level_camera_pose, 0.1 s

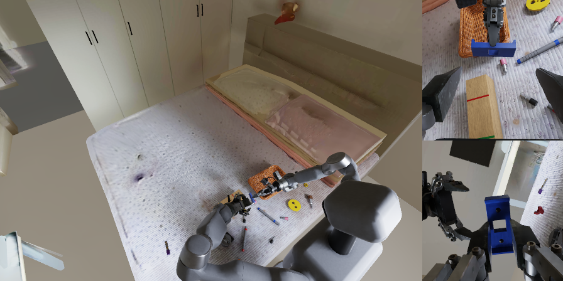R 258 1237 685, -90 -2 -44, -20 91 36, 23. L 212 1198 637, 55 61 56, 40 40 -83, 77. Camera 1495, 0 73 69, 100 0 0
R565809421410498456480591536023 L553800409555561556540540417077

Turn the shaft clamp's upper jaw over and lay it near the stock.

R563809421410496456479591535004 L553800410555561556540540417078
